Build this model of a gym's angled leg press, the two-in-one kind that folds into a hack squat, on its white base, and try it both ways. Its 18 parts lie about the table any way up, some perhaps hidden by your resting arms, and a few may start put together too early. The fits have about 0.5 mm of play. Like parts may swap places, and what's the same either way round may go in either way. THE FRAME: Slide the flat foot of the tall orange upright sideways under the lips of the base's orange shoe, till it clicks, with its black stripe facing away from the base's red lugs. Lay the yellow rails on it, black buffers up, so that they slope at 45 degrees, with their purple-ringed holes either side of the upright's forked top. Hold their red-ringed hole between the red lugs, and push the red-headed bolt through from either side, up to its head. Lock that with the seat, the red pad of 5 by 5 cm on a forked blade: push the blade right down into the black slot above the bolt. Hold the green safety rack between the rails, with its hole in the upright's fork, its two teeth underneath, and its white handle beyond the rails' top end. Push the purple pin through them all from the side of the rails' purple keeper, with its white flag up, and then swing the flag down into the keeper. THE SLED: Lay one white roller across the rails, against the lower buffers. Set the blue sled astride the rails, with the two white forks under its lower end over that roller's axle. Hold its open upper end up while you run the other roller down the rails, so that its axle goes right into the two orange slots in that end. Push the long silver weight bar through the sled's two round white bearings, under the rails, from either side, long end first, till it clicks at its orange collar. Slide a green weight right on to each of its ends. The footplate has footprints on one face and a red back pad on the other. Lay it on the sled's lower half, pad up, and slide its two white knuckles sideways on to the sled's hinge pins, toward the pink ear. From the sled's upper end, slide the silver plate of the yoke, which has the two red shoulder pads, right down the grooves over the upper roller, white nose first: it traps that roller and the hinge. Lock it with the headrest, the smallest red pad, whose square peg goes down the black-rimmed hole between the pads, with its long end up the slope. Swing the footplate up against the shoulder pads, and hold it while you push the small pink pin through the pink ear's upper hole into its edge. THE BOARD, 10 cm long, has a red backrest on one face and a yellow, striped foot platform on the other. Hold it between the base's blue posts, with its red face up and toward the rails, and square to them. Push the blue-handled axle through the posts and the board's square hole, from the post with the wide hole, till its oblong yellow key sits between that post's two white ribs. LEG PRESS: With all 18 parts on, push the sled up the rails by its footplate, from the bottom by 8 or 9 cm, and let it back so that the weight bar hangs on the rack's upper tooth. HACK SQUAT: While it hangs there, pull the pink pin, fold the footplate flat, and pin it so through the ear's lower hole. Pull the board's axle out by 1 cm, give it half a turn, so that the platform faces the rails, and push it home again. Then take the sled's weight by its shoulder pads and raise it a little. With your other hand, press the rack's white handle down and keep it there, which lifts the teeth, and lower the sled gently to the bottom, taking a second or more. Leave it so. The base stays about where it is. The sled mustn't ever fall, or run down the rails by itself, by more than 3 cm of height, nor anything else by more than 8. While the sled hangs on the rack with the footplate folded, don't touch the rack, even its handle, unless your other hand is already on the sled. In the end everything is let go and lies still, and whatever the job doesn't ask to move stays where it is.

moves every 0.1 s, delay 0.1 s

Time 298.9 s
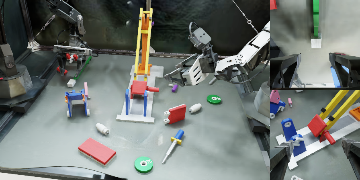C534 R529602431426539555559497581066 L435634476488586451402499521053

L500507500
L500507500
L499508500
L500506501
